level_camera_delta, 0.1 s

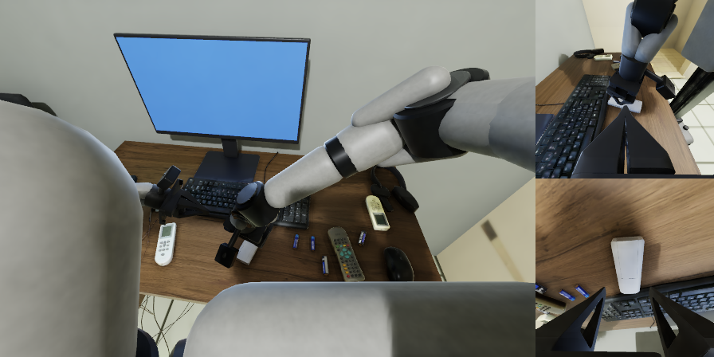R -47 543 311, 10 98 19, -88 0 48, 67. L -161 447 322, 94 33 -13, -14 0 -99, 0. Base. Camera 597, 0 72 70, 100 1 0

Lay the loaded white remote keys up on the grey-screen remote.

R501500503501500499501 L504493494499497497500
